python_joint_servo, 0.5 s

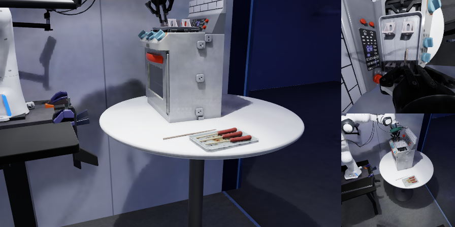R joints 9 10 0 -98 -7 119 -68, 655 85 420, 17 -7 -98, -97 15 -18, 20. Camera 134 -1094 367, 41 86 -29, 90 -43 0
arm.servo_j([0.154, 0.172, 0.005, -1.718, -0.115, 2.070, -1.192])
arm.gripper.move(0.020)

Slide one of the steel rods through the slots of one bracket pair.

arm.servo_j([0.160, 0.199, -0.004, -1.721, -0.150, 2.102, -1.154])
arm.gripper.move(0.021)
